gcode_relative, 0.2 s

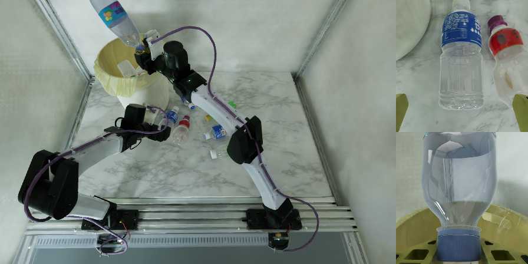R 508 180 361, 65 76 -1, 76 -65 0, 28. L 358 152 100, 61 -34 -72, -41 -91 9, 91. Camera -110 -9 851, 51 -1 -86, -1 -100 1

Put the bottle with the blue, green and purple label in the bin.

T1 G91 G1 X-0.4 Y-0.1 Z0.6 A0.2 B-0.1 C-0.1 S67.6
T2 G91 G1 X8.8 Y-1.2 Z-3.7 A-0.8 B-1.8 C0.7 S92.9
